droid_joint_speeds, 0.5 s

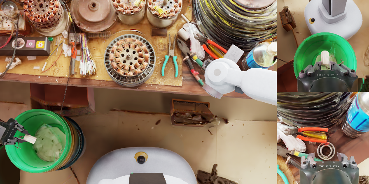R joints 10 40 -87 108 145 18 63, 429 -270 445, 28 -20 -94, -59 -81 0, 67. L joints 153 21 -43 -87 -6 -26 21, 209 427 351, -16 -34 -93, -90 43 0, 24. Camera 142 16 1583, 19 0 -98, -2 -100 0

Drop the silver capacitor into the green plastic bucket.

[-0.04, 0.02, 0.00, -0.07, -0.01, -0.02, -0.04, 0.33, 0.13, 0.11, 0.00, 0.08, -0.05, -0.01, -0.12, 1.00]
